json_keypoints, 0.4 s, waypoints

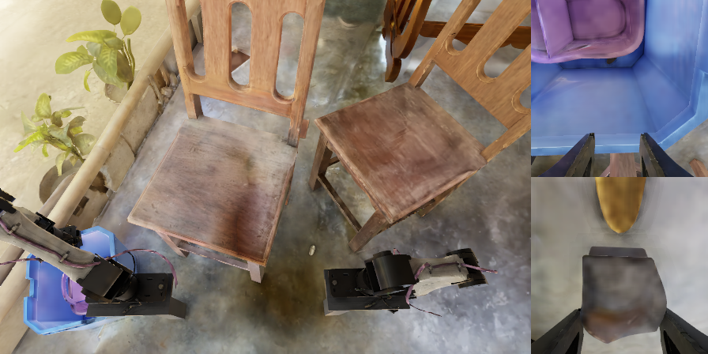R 5 -493 51, -10 8 -99, -58 -81 -1, 49. L 153 569 354, 4 2 -100, 97 25 4, 29. Camera -134 -44 1367, 47 -1 -88, -2 -100 0
{"right": {"points": [16.7, -502.7, 169.8, 24.9, -464.9, 51.0, -15.7, -521.2, 50.5]}, "left": {"points": [148.6, 566.1, 474.2, 176.9, 574.8, 355.4, 129.5, 562.7, 353.3]}}

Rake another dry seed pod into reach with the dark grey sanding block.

{"right": {"points": [15.3, -503.8, 153.0, 23.2, -469.8, 33.7, -14.6, -522.3, 33.8]}, "left": {"points": [148.7, 566.1, 474.3, 177.3, 574.8, 355.4, 129.3, 562.5, 353.3]}}
